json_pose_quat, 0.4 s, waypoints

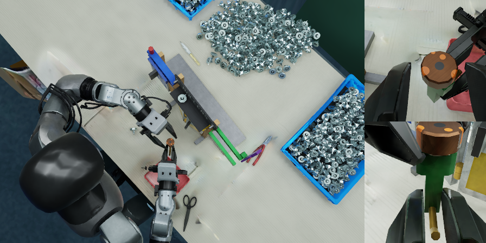R 220 -59 108, 71 66 -25, 68 -73 -1, 11. L 230 -46 149, 1 -89 -46, -100 -4 7, 37. Camera 201 -133 1013, 11 12 -99, 72 -69 0
{"right": {"position": [0.220, -0.059, 0.108], "rotation": [0.227, -0.738, -0.286, -0.567], "gripper": 0.011}, "left": {"position": [0.230, -0.046, 0.149], "rotation": [0.379, 0.628, -0.579, 0.355], "gripper": 0.037}}

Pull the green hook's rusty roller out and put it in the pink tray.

{"right": {"rotation": [0.227, -0.739, -0.286, -0.566], "gripper": 0.000}, "left": {"position": [0.231, -0.046, 0.149], "rotation": [0.377, 0.630, -0.578, 0.355], "gripper": 0.000}}
